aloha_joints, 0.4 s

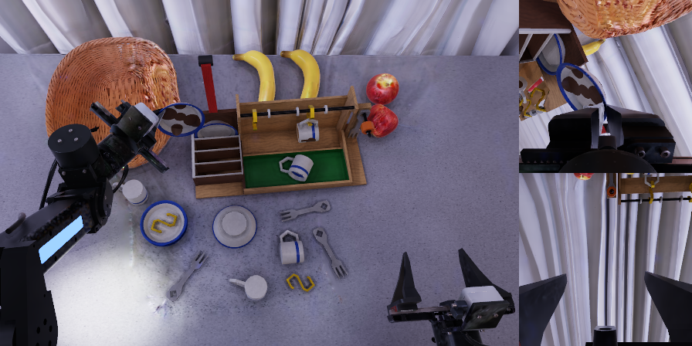R joints -3 0 0 -4 -1 0, 243 -261 233, 100 -2 -6, 2 100 3, 84. L joints 1 125 70 38 37 35, 563 169 182, 78 -57 -24, 62 68 40, 4. Camera 156 18 804, 40 -5 -92, -9 -100 1
[0.023, 2.189, 1.226, 0.672, 0.647, 0.603, 0.04, -0.053, 0.003, 0.009, -0.062, -0.019, 0.005, 1.00]

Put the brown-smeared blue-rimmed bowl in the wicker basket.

[0.054, 2.217, 1.516, 0.124, 0.436, -0.004, 0.00, -0.053, 0.003, 0.009, -0.062, -0.019, 0.005, 1.00]
